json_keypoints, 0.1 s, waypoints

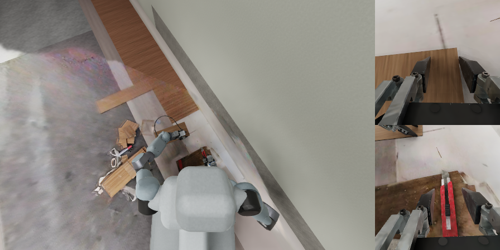R 291 -115 85, 68 23 -70, 32 -95 1, 41. L 505 53 12, 31 -64 -70, -94 -33 -12, 41. Camera 67 48 1481, 34 0 -94, 1 -100 0
{"right": {"points": [209.1, -142.6, 168.6, 281.1, -86.7, 84.8, 300.6, -144.0, 85.2]}, "left": {"points": [467.4, 130.1, 96.6, 476.6, 43.4, 8.8, 533.4, 63.1, 16.1]}}

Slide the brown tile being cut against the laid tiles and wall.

{"right": {"points": [209.7, -143.5, 168.7, 281.4, -86.9, 84.9, 301.1, -145.3, 84.9]}, "left": {"points": [490.3, 134.3, 96.2, 505.4, 48.3, 8.6, 560.4, 71.1, 16.3]}}
